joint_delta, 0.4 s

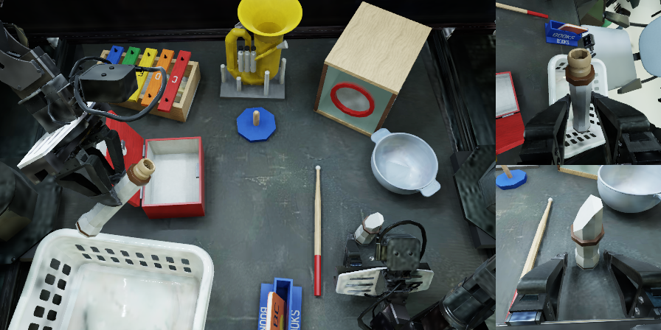R joints 43 33 24 -42 87 160, -68 -189 23, 89 3 -44, 2 -100 -5, 46. L joints 8 -33 35 -38 62 16, -77 182 270, -49 -50 -71, -86 13 50, 24. Camera -296 21 770, 45 -1 -89, -2 -100 -1

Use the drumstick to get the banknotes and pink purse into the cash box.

R525488459521541483500 L500500500500500500476
